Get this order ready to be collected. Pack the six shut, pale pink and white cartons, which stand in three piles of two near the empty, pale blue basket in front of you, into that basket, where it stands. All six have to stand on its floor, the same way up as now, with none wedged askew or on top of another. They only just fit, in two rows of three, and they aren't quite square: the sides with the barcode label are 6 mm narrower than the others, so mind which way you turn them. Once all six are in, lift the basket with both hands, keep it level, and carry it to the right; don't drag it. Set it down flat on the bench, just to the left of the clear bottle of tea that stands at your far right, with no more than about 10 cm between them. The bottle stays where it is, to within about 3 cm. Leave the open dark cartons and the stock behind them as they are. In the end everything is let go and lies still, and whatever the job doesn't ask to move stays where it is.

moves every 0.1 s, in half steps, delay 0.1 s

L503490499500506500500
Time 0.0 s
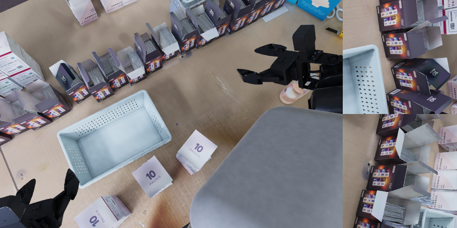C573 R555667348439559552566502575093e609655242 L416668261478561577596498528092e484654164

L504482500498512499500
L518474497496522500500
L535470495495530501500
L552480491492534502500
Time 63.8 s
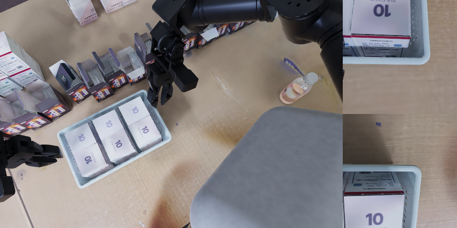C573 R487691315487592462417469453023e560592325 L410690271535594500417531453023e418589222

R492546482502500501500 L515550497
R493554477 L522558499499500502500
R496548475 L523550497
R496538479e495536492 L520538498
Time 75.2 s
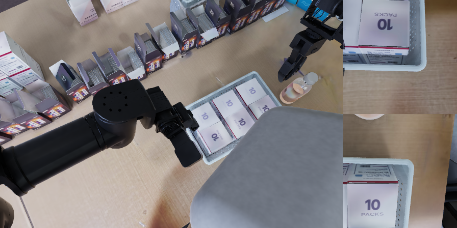C573 R592679335488592463418470452020e632583314 L514678290534594501418530452019e427592238

R493500496 L504502493
R492500498 L503502495
R492500498
R495500497
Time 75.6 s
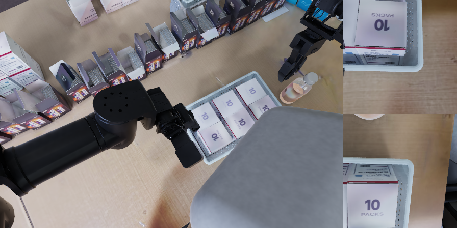C573 R592679335488592463418470452020e632583314 L514678289534594501418530452019e427593238

R495500497
R492500498
R492500498
R493500496
R495500497
R494500499
R492500498
R493500496
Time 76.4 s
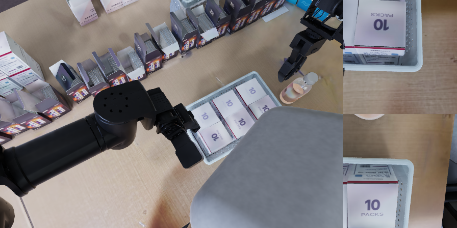C573 R592679335488592463418470452020e632583314 L514678289534594500418530452019e427593238

R493500496
R492500498
R492500498
R493500496
R493500496
R494500499
R494500499
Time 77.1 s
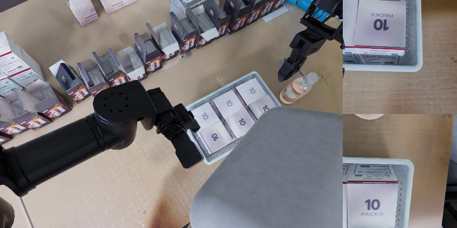C573 R592679335488592463418470452020e632583314 L514678289534594500418530452019e427593238

R495500497
R493500496
R492500498
R493500496
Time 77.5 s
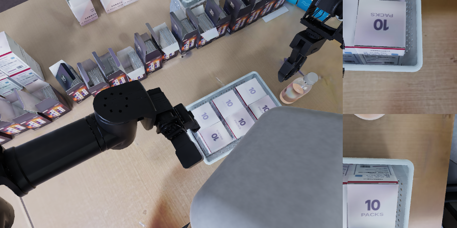C573 R592679335488592463418470452020e632583314 L514678289534594500418530452019e427593238

R493500496
R493500496
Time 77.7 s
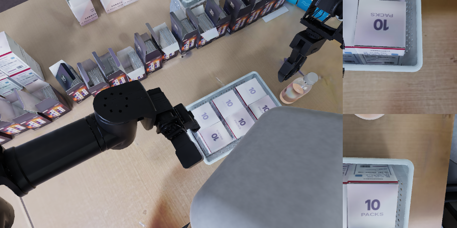C573 R592679335488592463418470452020e632583314 L514678289534594500418530452019e427593238

done
